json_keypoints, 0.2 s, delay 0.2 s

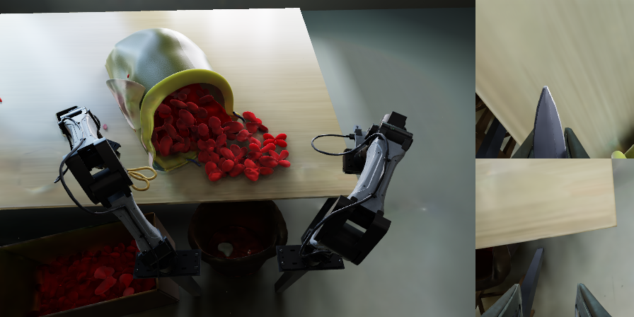R 215 -358 203, 27 -3 -96, -14 -99 -1, 38. L 317 434 107, -1 -1 -100, 90 -43 0, 17. Camera -189 17 898, 55 -3 -83, -4 -100 0
{"right": {"points": [181.6, -354.4, 318.6, 218.7, -329.6, 203.5, 210.4, -386.5, 202.9]}, "left": {"points": [317.2, 436.1, 226.5, 333.2, 426.6, 106.6, 300.0, 442.3, 106.5]}}

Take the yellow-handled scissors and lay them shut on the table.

{"right": {"points": [178.8, -370.6, 366.6, 223.2, -348.6, 253.5, 213.2, -405.7, 253.4]}, "left": {"points": [335.0, 488.3, 212.6, 343.3, 482.8, 92.6, 325.1, 491.1, 92.6]}}
